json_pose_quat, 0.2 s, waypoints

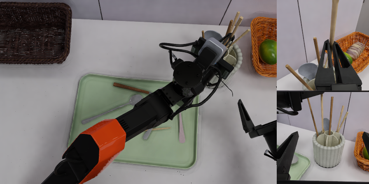R 314 -249 235, 92 38 7, 38 -93 1, 96. L 442 -173 278, 78 -62 3, -62 -78 1, 5. Camera 71 27 925, 33 2 -94, 5 -100 0
{"right": {"position": [0.314, -0.249, 0.235], "rotation": [0.136, -0.668, -0.136, -0.719], "gripper": 0.096}, "left": {"position": [0.442, -0.173, 0.278], "rotation": [0.240, 0.659, -0.228, 0.675], "gripper": 0.005}}

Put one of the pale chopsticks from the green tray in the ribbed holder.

{"left": {"position": [0.445, -0.176, 0.255], "rotation": [0.233, 0.669, -0.234, 0.666], "gripper": 0.000}}
